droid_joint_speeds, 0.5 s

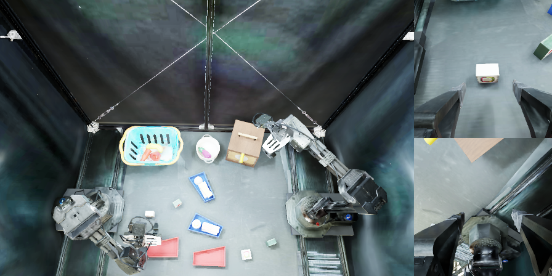R joints -49 -13 10 0 94 0, 208 -282 253, -2 -3 -100, 67 -75 1, 61. L joints -46 16 37 36 84 -156, -51 246 59, 83 -3 -55, -3 -100 1, 62. Camera -222 7 1252, 43 -1 -90, 1 -100 2

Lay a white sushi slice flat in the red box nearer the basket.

[0.00, 0.00, 0.00, 0.00, 0.00, 0.00, 0.00, 0.06, 0.08, 0.08, 0.06, -0.15, -0.07, 0.00]
